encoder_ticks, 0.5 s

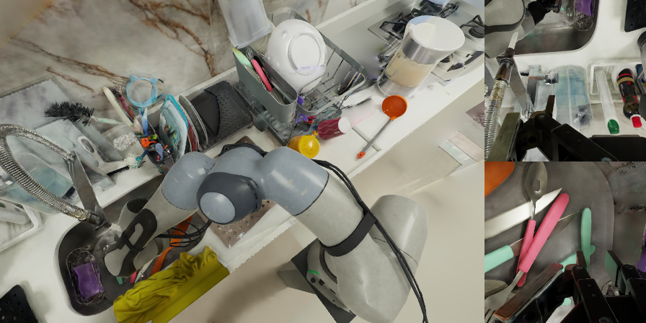R joints 20 72 36 -91 17 174 9, 427 302 73, -10 61 -79, 0 79 61, 28. L joints 5 -63 5 -159 2 125 9, 346 352 594, 48 2 -88, 2 100 3, 88. Camera 131 -47 1014, 36 -26 -90, -58 -81 0
2276,2871,2453,1015,2238,4025,2154,28,2100,1328,2110,242,2070,3467,2150,88

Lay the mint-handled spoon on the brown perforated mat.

2335,2945,2433,1128,2232,4000,2163,22,2100,1328,2110,242,2070,3467,2150,88
